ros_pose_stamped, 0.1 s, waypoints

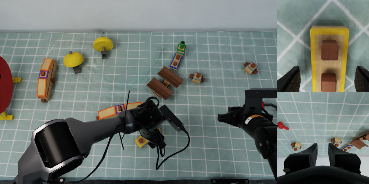R 240 -294 151, 58 1 -82, 0 100 1, 21. L 193 -33 18, 0 0 -100, -77 -64 0, 55. Camera -7 -3 852, 40 0 -92, 1 -100 0
right_pose: {position: {x: 0.2400, y: -0.2945, z: 0.1507}, orientation: {x: 0.000, y: 0.953, z: 0.004, w: 0.302}}
right_gripper: {position: 0.0208}
left_pose: {position: {x: 0.1932, y: -0.0329, z: 0.0182}, orientation: {x: -0.906, y: 0.423, z: 0.000, w: 0.001}}
left_gripper: {position: 0.0549}

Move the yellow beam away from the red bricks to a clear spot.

right_pose: {position: {x: 0.2404, y: -0.2946, z: 0.1508}, orientation: {x: -0.005, y: 0.953, z: 0.006, w: 0.302}}
right_gripper: {position: 0.0205}
left_pose: {position: {x: 0.1922, y: -0.0312, z: 0.0141}, orientation: {x: -0.905, y: 0.424, z: 0.000, w: 0.000}}
left_gripper: {position: 0.0556}
